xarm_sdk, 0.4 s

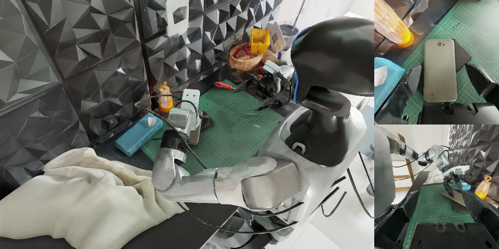R 213 -116 139, 13 99 -2, 99 -13 -2, 82. L 323 6 44, 39 -51 -77, -78 -62 1, 82. Camera -38 367 663, 45 -43 -78, -69 -73 0
right.set_servo_cartesian([213.4, -116.1, 138.6, -136.7, -88.2, 39.2])
right.set_gripper_position(850)
left.set_servo_cartesian([323.5, 5.8, 44.2, 179.0, -40.0, -51.0])
left.set_gripper_position(850)

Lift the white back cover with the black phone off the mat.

right.set_servo_cartesian([213.5, -116.1, 138.8, -136.9, -88.2, 39.2])
left.set_servo_cartesian([324.8, 10.0, 34.8, 179.7, -39.6, -50.9])
